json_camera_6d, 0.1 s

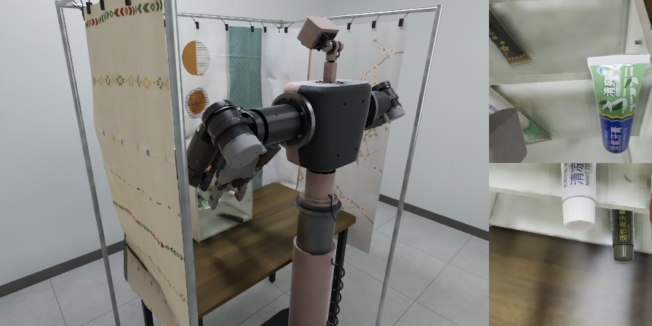R -41 97 1391, -57 64 51, 60 -10 79, 105. L -79 159 1273, -25 70 67, -85 18 -50, 106. Camera 805, 0 -94 -34
{"right": {"position": [-0.041, 0.097, 1.391], "rotation": [-0.562, -0.758, 0.332, 0.603, -0.101, 0.791], "gripper": 0.105}, "left": {"position": [-0.079, 0.159, 1.273], "rotation": [0.468, 0.694, -0.548, -0.848, 0.178, -0.499], "gripper": 0.106}}

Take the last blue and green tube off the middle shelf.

{"right": {"position": [-0.041, 0.095, 1.390], "rotation": [-0.561, -0.758, 0.333, 0.604, -0.100, 0.790], "gripper": 0.106}, "left": {"position": [-0.079, 0.156, 1.273], "rotation": [0.478, 0.691, -0.542, -0.842, 0.186, -0.506], "gripper": 0.106}}
